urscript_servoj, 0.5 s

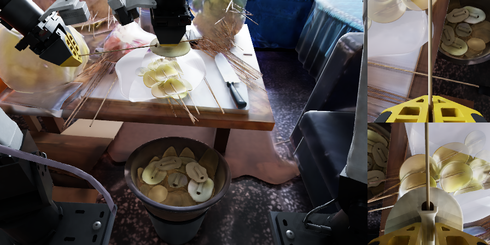R joints 45 112 106 -68 7 -59, 319 65 598, 26 11 -96, 94 21 28, 9. L joints 22 97 74 -75 34 104, 286 249 562, 10 -56 -82, -98 -19 1, 1. Camera -138 19 798, 73 1 -69, 3 -100 3
servoj([0.7937, 1.9560, 1.8421, -1.1873, 0.1166, -1.0226]) # right
rq_move(231) # right
servoj([0.3872, 1.6932, 1.2860, -1.3123, 0.5937, 1.8089]) # left
rq_move(253) # left

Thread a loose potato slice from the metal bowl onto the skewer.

servoj([0.7992, 1.9870, 1.8275, -1.1768, 0.1120, -1.0143]) # right
rq_move(236) # right
servoj([0.3895, 1.6902, 1.2886, -1.3145, 0.5933, 1.8146]) # left
rq_move(255) # left
